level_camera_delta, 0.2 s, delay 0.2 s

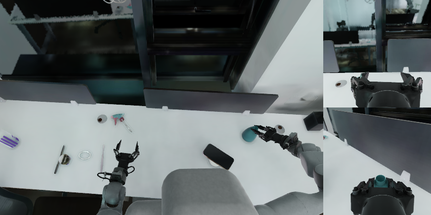R 542 1175 510, -57 50 65, 75 0 66, 34. L -189 1084 393, 10 25 96, 99 0 -11, 89. Camera 1301, -1 87 49, 100 1 0

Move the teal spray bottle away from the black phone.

R499501501500500500516
